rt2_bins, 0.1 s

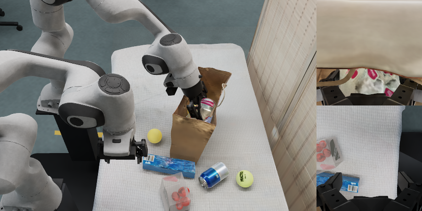R 329 -247 289, -2 -1 -100, -100 -1 2, 85. L 601 12 219, 41 -14 -90, 34 94 0, 76. Camera 444 -735 1108, -1 66 -75, 100 2 0

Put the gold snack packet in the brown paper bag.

0 128 128 128 128 128 128 0 128 128 125 128 128 128 28
